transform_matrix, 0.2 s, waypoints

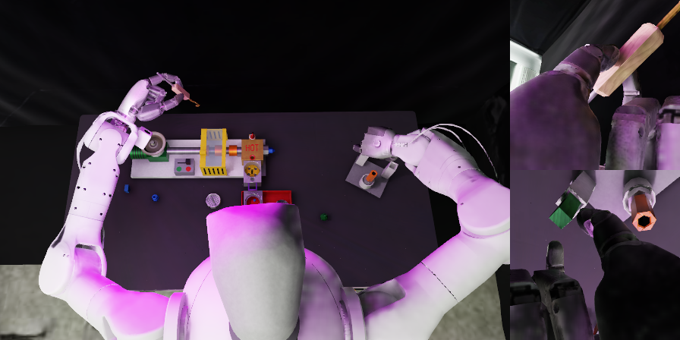R 494 -348 138, 38 -16 -91, -52 -85 -6, 28, tips -49 -75 200, -46 -110 199, -28 -77 98, -6 -78 91, 12 -85 82. L 568 187 377, 14 -98 -12, 99 14 1, 12, tips -43 87 192, -44 108 193, -26 79 99, -6 81 93, 13 87 83. Camera 22 17 1262, 35 -1 -94, -3 -100 0
right matrix: 0.765 -0.522 0.378 0.494 -0.500 -0.850 -0.162 -0.348 0.406 -0.065 -0.912 0.138; gripper: 0.028; thumb: -0.049 -0.075 0.200; index: -0.046 -0.110 0.199; middle: -0.028 -0.077 0.098; ring: -0.006 -0.078 0.091; little: 0.012 -0.085 0.082
left matrix: -0.005 0.990 0.141 0.568 0.126 0.140 -0.982 0.187 -0.992 0.013 -0.125 0.377; gripper: 0.012; thumb: -0.043 0.087 0.192; index: -0.044 0.108 0.193; middle: -0.026 0.079 0.099; ring: -0.006 0.081 0.093; little: 0.013 0.087 0.083

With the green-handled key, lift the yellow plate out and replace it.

right matrix: 0.764 -0.523 0.378 0.493 -0.501 -0.850 -0.164 -0.348 0.407 -0.064 -0.911 0.140; gripper: 0.030; index: -0.046 -0.110 0.198
left matrix: -0.005 0.990 0.141 0.568 0.126 0.140 -0.982 0.187 -0.992 0.013 -0.125 0.376; gripper: 0.000
